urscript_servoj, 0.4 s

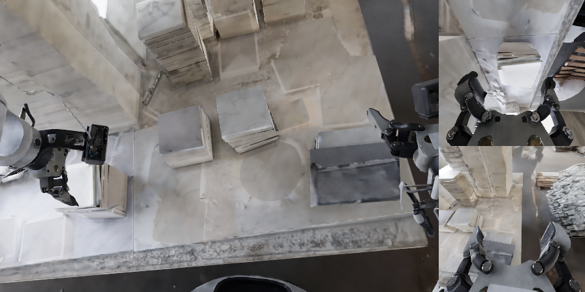R joints -87 -75 121 -128 -48 -25 60, 452 -343 241, 93 26 -27, 27 -96 -1, 120. L joints 129 41 -123 -114 2 -30 -53, 355 263 151, 1 0 -100, -99 -14 -1, 119. Camera 193 -213 732, 34 28 -90, 9 -96 -26
servoj([-1.5270, -1.3112, 2.1182, -2.2384, -0.8352, -0.4432, 1.0525]) # right
rq_move(0) # right
servoj([2.2592, 0.7219, -2.1474, -1.9968, 0.0395, -0.5158, -0.9229]) # left
rq_move(2) # left

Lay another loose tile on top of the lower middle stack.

servoj([2.2216, 0.6610, -2.1145, -2.0342, 0.0709, -0.5344, -0.9344]) # left
rq_move(0) # left
